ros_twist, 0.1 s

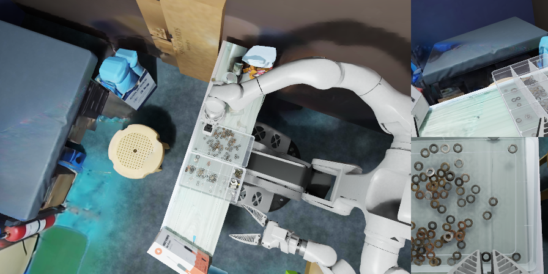R 596 -79 46, 0 16 -99, 100 3 0, 9. L 360 269 158, 93 2 -37, -11 -95 -30, 119. Camera 556 99 1278, 4 -9 -99, -94 -34 0

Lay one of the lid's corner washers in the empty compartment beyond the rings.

right_twist: {linear: {x: -0.041, y: 0.051, z: 0.049}, angular: {x: -0.08, y: -0.02, z: 0.01}}
right_gripper: {position: 0.009}
left_twist: {linear: {x: 0.000, y: 0.000, z: 0.000}, angular: {x: 0.00, y: 0.00, z: 0.00}}
left_gripper: {position: 0.119}
